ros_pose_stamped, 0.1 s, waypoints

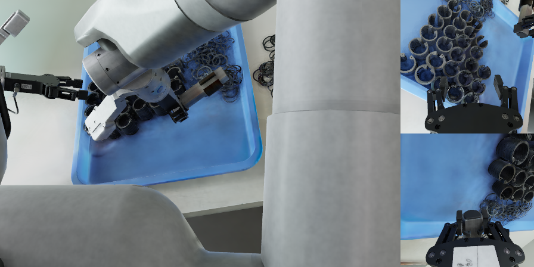R 404 6 94, 34 -2 -94, 80 54 28, 28. L 445 217 107, 25 -79 -56, -71 -54 44, 70. Camera -16 -192 703, 50 20 -84, 9 -98 -18
right_pose: {position: {x: 0.4041, y: 0.0057, z: 0.0939}, orientation: {x: 0.475, y: 0.862, z: 0.076, w: 0.158}}
right_gripper: {position: 0.0281}
left_pose: {position: {x: 0.4454, y: 0.2166, z: 0.1067}, orientation: {x: 0.830, y: -0.302, z: 0.286, w: 0.372}}
left_gripper: {position: 0.0698}

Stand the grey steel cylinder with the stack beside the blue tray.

right_pose: {position: {x: 0.4021, y: 0.0061, z: 0.1017}, orientation: {x: 0.406, y: 0.893, z: 0.053, w: 0.187}}
right_gripper: {position: 0.0000}
left_pose: {position: {x: 0.4460, y: 0.2171, z: 0.1068}, orientation: {x: 0.830, y: -0.302, z: 0.287, w: 0.371}}
